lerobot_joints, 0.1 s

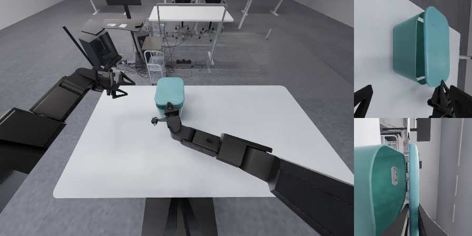R joints -26 10 72 -83 59 -5 52, 557 69 191, 97 24 -6, 7 0 100, 11. L joints 33 -46 -30 82 100 13 -63, 617 282 252, 35 -68 -65, 1 -69 72, 98. Torso joints 14. Base. Camera 218 25 630, 50 0 -87, 0 -100 0
{"right_j1.pos": -25.6, "right_j2.pos": 9.9, "right_j3.pos": 72.1, "right_j4.pos": -83.5, "right_j5.pos": 59.0, "right_j6.pos": -5.1, "right_j7.pos": 52.3, "right_grip.pos": 11, "left_j1.pos": 32.8, "left_j2.pos": -46.3, "left_j3.pos": -29.5, "left_j4.pos": 81.6, "left_j5.pos": 99.5, "left_j6.pos": 13.2, "left_j7.pos": -62.8, "left_grip.pos": 98, "t1.pos": 14.4, "forward.pos": 0.0, "left.pos": 0.0, "turn_left.pos": 0.0}

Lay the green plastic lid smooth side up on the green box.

{"right_j1.pos": -25.3, "right_j2.pos": 9.8, "right_j3.pos": 72.1, "right_j4.pos": -83.4, "right_j5.pos": 59.0, "right_j6.pos": -5.1, "right_j7.pos": 52.3, "right_grip.pos": 0, "left_j1.pos": 32.8, "left_j2.pos": -46.3, "left_j3.pos": -29.5, "left_j4.pos": 81.6, "left_j5.pos": 99.5, "left_j6.pos": 13.2, "left_j7.pos": -62.8, "left_grip.pos": 100, "t1.pos": 14.4, "forward.pos": 0.0, "left.pos": 0.0, "turn_left.pos": 0.0}
